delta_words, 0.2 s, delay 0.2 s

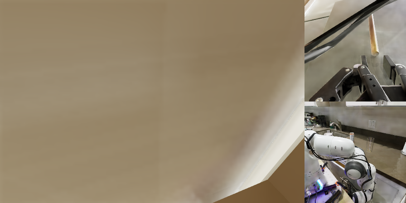R -163 1352 921, 11 14 98, 21 -97 11, 32. Camera 997, 0 58 82, 100 0 0

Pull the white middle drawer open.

R right 6 up 22 near 61 tipnear 4 ccw 9 tipright 3 close 32
